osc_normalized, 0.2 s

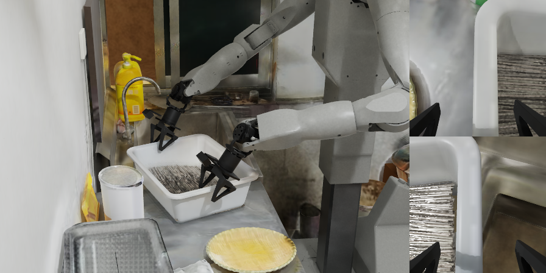R 730 49 119, 47 31 -83, 38 -92 -13, 75. L 575 432 118, 56 11 -82, 39 -91 14, 75. Base. Camera 711 1948 910, -8 -93 -37, -100 8 0

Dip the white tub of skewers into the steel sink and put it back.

[-0.015, -0.016, 0.218, 0.009, -0.015, -0.004, -0.69, -0.040, 0.025, 0.205, 0.005, 0.000, 0.019, -0.68, 0.000, 0.000, 0.000]
